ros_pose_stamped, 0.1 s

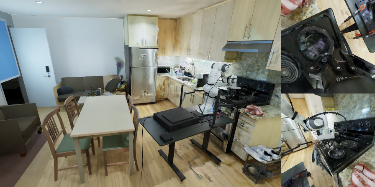R 477 -15 119, -11 -10 -99, -79 61 3, 42. Camera -1745 -1291 899, 42 85 -32, 90 -44 0
pose: {position: {x: 0.4771, y: -0.0151, z: 0.1193}, orientation: {x: 0.443, y: -0.894, z: 0.019, w: 0.069}}
gripper: {position: 0.0422}

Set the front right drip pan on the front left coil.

pose: {position: {x: 0.4877, y: -0.0234, z: 0.1142}, orientation: {x: 0.450, y: -0.889, z: 0.017, w: 0.084}}
gripper: {position: 0.0423}
